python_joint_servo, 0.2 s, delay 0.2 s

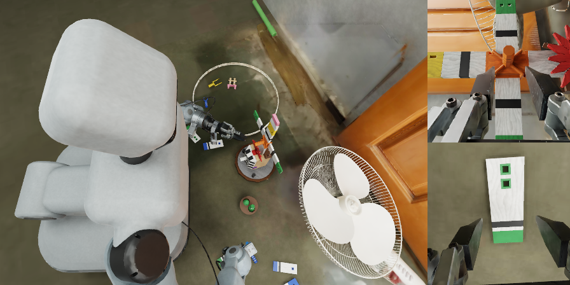R joints 161 -36 105 97 94 -37 33, 228 -263 45, -5 -3 -100, 48 -88 1, 57. L joints 112 -64 -35 -101 81 -20 -40, 304 226 312, 90 -44 0, 0 0 -100, 31. Camera 159 -190 1290, 1 38 -93, 100 -3 0
right.servo_j([2.811, -0.632, 1.824, 1.694, 1.642, -0.640, 0.578])
right.gripper.move(0.057)
left.servo_j([1.958, -1.124, -0.614, -1.767, 1.411, -0.344, -0.706])
left.gripper.move(0.031)

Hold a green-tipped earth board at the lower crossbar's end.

right.servo_j([2.799, -0.654, 1.820, 1.656, 1.626, -0.631, 0.556])
right.gripper.move(0.058)
left.gripper.move(0.032)
